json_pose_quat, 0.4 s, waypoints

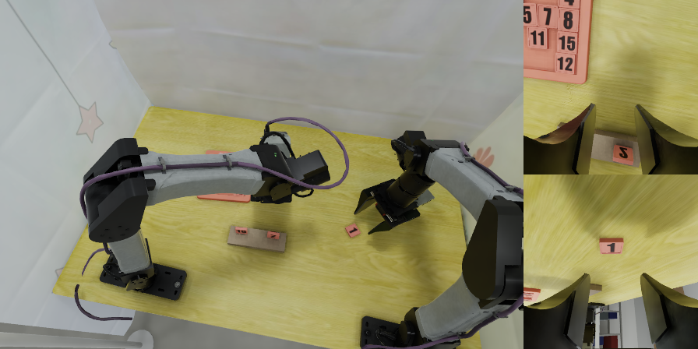R 246 -191 59, -15 18 -97, -78 -62 1, 54. L 253 60 93, 56 20 -80, 24 -97 -7, 41. Camera -86 -3 781, 48 11 -87, 23 -97 0
{"right": {"position": [0.246, -0.191, 0.059], "rotation": [0.047, -0.894, 0.432, 0.109], "gripper": 0.054}, "left": {"position": [0.253, 0.060, 0.093], "rotation": [0.070, -0.944, -0.107, -0.305], "gripper": 0.041}}

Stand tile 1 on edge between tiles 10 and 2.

{"right": {"position": [0.245, -0.185, 0.051], "rotation": [0.053, -0.887, 0.443, 0.120]}, "left": {"position": [0.278, 0.092, 0.085], "rotation": [0.054, -0.988, -0.072, -0.124], "gripper": 0.040}}
